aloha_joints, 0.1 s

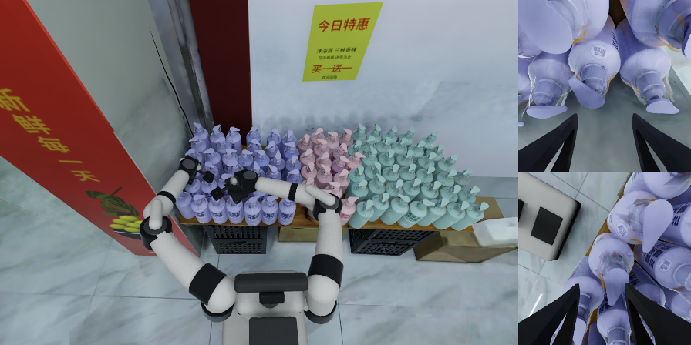R joints -78 12 -69 -93 5 41 -75, 420 126 242, -8 16 -98, 88 47 1, 48. L joints -84 47 -80 -73 -15 5 -74, 525 346 247, 10 35 -93, -96 28 1, 57. Camera -126 30 1308, 53 -1 -85, -2 -100 0
[-1.463, 0.824, -1.404, -1.281, -0.264, 0.091, -1.296, 0.63, -1.353, 0.203, -1.197, -1.618, 0.086, 0.719, -1.315, 0.53]

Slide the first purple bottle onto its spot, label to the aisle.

[-1.535, 1.011, -1.519, -1.457, -0.324, -0.030, -1.178, 0.79, -1.378, 0.400, -1.222, -1.819, 0.137, 0.733, -1.281, 0.54]
